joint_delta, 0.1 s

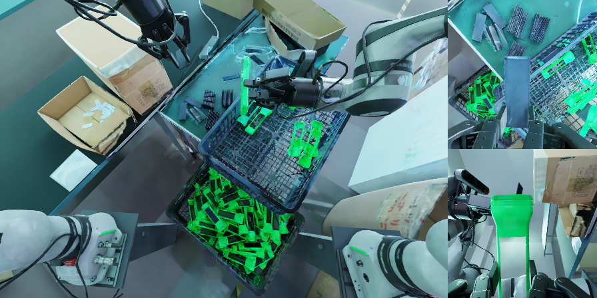R joints -40 11 65 -141 108 108 -63, 398 -36 352, 0 100 8, 0 8 -100, 40. L joints 13 -3 -40 -112 -22 112 -39, 465 143 383, -8 -31 -95, 34 -90 27, 30. Camera 74 -10 731, 37 6 -93, 6 -100 -4

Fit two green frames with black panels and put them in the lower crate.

R529633458530492431420460 L501479517550464420552470
